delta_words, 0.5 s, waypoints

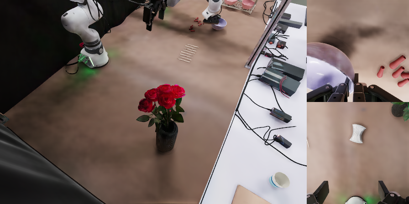R 6 387 656, -9 99 9, -53 3 -85, 87. L 510 805 1409, 24 81 54, -95 7 32, 9. Camera 869, 0 83 56, 100 0 0

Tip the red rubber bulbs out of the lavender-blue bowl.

L right 13 down 9 near 9 tipright 4 close 9
